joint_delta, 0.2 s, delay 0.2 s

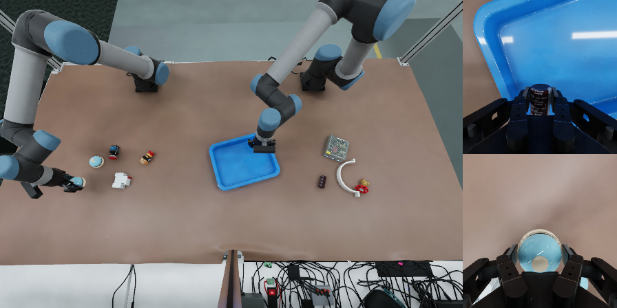R joints -208 -55 84 -119 -90 13, 671 -733 89, 0 0 -100, -66 -75 0, 62. L joints -230 -65 102 -127 -90 -48, 484 162 83, 0 0 -100, -3 -100 0, 29. Camera 828 35 938, -34 -2 -94, -1 100 -2

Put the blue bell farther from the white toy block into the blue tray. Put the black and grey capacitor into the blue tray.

R500500500500500500460 L499502501501500499471
